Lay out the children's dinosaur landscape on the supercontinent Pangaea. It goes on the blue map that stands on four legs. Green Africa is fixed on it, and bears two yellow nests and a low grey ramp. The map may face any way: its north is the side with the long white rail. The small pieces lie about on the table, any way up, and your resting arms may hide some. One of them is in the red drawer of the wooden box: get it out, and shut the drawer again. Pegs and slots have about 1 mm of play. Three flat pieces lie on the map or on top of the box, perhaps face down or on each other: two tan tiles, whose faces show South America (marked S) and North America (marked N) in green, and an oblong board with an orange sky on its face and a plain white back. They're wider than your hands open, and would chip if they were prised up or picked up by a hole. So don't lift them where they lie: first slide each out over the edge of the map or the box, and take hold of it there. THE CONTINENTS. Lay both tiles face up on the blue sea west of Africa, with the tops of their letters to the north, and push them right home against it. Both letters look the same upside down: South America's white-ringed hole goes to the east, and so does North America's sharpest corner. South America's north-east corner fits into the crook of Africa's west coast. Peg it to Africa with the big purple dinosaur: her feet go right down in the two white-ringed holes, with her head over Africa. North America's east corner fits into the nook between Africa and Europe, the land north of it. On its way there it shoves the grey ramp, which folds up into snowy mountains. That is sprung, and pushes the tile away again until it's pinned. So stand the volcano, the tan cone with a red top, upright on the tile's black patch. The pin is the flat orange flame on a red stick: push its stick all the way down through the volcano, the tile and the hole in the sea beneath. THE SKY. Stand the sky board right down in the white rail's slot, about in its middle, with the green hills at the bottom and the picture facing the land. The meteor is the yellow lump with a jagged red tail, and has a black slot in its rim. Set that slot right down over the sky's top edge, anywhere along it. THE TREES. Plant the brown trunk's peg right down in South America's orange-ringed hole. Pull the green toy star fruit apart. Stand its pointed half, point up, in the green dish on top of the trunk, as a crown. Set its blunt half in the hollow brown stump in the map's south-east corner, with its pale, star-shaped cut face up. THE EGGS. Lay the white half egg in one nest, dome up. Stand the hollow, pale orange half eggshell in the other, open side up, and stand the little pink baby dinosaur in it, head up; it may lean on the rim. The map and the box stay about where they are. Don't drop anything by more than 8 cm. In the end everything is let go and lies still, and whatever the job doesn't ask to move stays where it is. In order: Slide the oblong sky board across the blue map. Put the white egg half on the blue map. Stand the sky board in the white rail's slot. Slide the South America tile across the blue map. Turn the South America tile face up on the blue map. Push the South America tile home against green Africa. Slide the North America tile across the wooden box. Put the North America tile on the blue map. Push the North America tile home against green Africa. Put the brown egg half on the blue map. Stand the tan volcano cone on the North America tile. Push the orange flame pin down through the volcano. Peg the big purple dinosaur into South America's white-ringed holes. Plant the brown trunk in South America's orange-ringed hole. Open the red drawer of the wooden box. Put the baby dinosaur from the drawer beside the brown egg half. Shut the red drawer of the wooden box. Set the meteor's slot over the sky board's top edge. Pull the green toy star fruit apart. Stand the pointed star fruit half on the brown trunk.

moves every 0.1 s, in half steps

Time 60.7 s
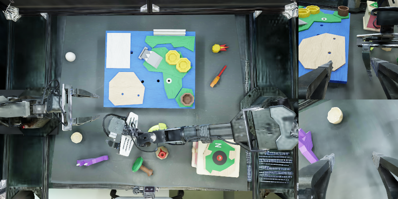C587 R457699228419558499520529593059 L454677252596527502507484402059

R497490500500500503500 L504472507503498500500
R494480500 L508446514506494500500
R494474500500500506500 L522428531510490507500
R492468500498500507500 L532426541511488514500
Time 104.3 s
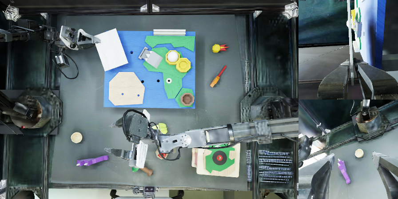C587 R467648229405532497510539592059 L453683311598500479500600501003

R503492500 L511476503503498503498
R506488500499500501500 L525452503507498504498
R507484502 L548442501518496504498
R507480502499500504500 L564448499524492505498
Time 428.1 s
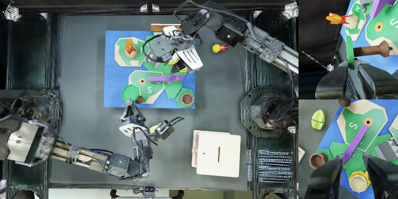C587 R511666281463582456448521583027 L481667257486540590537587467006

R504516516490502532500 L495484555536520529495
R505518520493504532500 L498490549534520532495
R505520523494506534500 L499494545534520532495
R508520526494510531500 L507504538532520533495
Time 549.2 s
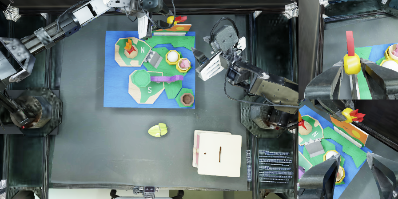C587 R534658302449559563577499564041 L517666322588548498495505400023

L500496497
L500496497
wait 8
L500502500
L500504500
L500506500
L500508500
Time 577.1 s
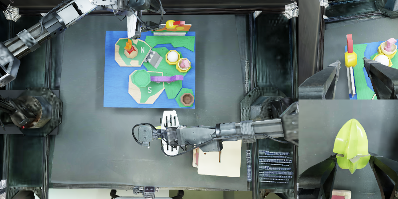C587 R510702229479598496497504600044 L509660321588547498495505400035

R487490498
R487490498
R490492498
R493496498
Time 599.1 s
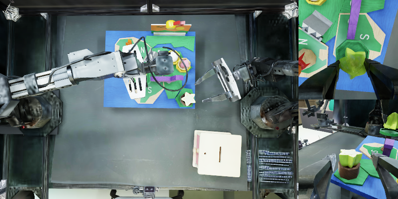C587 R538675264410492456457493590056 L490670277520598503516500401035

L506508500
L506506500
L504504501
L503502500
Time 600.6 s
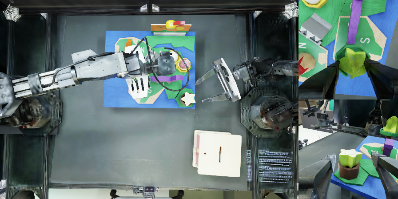C587 R538675264410492456457493590056 L491672277521598503516500401035

L494522500
L494518500
L494514500
L500500500500500500490
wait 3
L500502500500500500522
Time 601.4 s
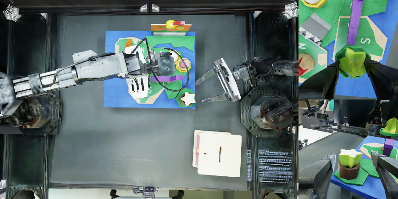C587 R538675264410492456457493590056 L492674277521598503516500401036

L500502500500500500522
L500502500500500500519
hold
hold
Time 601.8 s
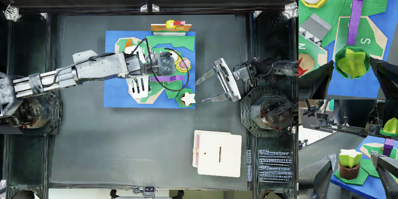C587 R538675264410492456457493590056 L492674277521598503516500401056

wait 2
L496482499
L493462498
L493432498
L492412500
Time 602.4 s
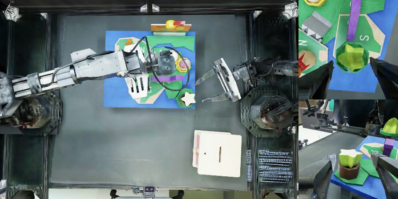C587 R538675264410492456457493590056 L491669277519598503516500401056

L494430500
L497456500
L499476501
L499480501
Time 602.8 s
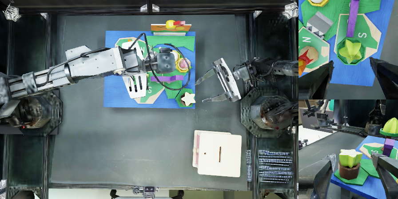C587 R538675264410492456457493590056 L490664277519598503516500401056

L499482501
L500486500
L500492500
L500496500
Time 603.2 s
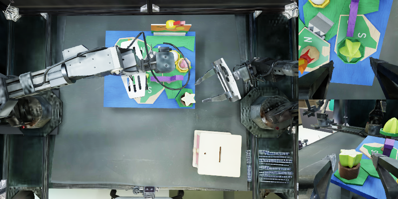C587 R538675264410492456457493590056 L490662277521598503516500401056

hold
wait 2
R501476501 L500480500
R501448501 L500462500
R518436510 L499442501
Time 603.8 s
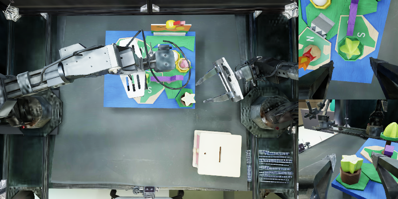C587 R539670263411492455456495590056 L490656277522598504516500401056

R534434520 L497432500
R528458523 L497450500
R513480516 L499474499
R503494509 L501494499
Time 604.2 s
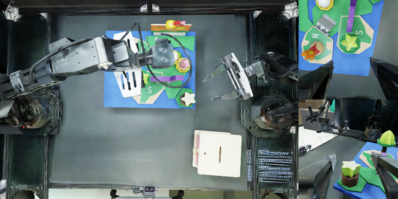C587 R543664265410492456457494590056 L489646277523597504516500401056

R500496508 L503498500
R498496507 L501500501
R498496507 L501500501
R498498507 L503500500
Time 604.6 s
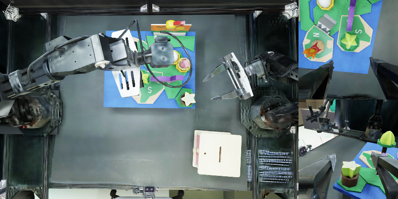C587 R543663265411492456456493590056 L489643276523597504516500401056

R500498506 L504506501
R500498506 L504514501
L506516500
L506516500
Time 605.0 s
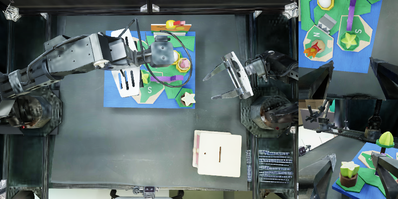C587 R543663265411492456456493590056 L488642276523597504516500401056

L506516500
L504518501
L503512503
L503508500
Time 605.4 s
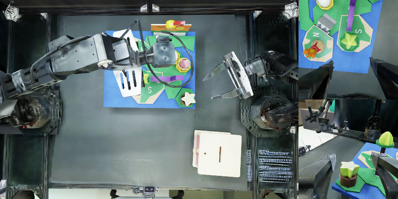C587 R543663266411492456457493590056 L489644277521598503516500401056

L500506500
hold
hold
hold
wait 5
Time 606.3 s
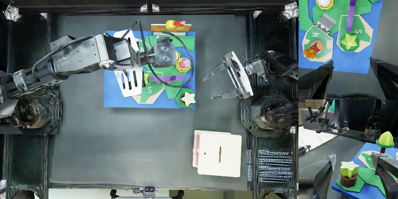C587 R543663266411492456457493590056 L489644277521598503516500401056

hold
hold
hold
hold
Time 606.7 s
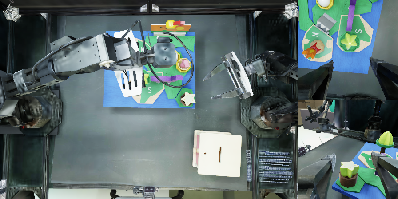C587 R543663266411492456457493590056 L489644277521598503516500401056

hold
hold
hold
hold
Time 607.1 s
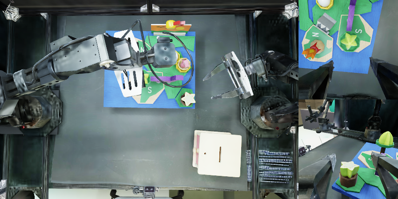C587 R543663266411492456457493590056 L489644277521598503516500401056

done
